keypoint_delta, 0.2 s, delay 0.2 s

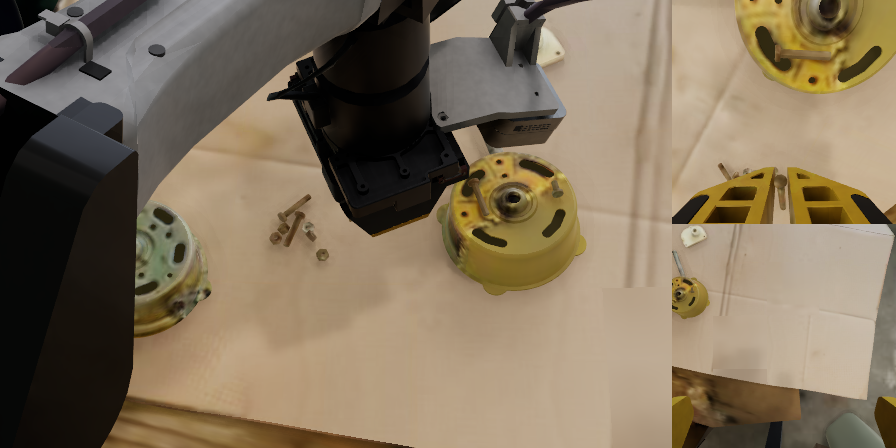R 273 395 272, 1 89 46, 100 1 -4, 94. L -10 643 403, 2 100 3, 36 2 -93, 5. Camera 705, -5 86 51, 100 6 0

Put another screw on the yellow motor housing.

R500500500500500500500500500 L571479490530496536522496520
